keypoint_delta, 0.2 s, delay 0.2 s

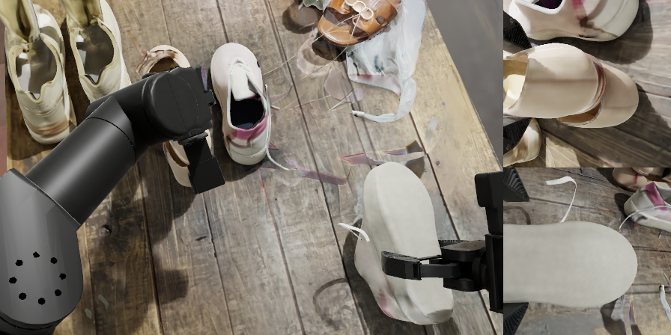R 235 872 240, -46 81 35, 88 39 26, 108. L -127 883 491, -16 88 46, -93 3 -37, 74. Camera 964, 0 92 40, 100 0 0

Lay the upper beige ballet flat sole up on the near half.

R500500500504503500496499498 L500468499538499516461501485
